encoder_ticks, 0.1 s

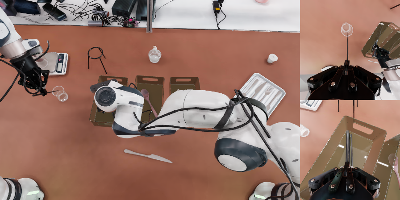R joints 55 62 11 -64 -34 137 60, 416 189 32, 32 12 -94, 37 -93 1, 4. L joints 1 2 -3 -127 -16 102 -10, 400 449 206, -43 -27 -86, 31 -94 14, 6. Camera -5 5 961, 45 -1 -89, 1 -100 2
2678,2750,2174,1323,1664,3607,2733,4,2065,2076,2011,602,1868,3212,1934,6

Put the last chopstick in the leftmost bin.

2678,2750,2174,1323,1664,3607,2733,20,2065,2076,2011,602,1868,3212,1934,0
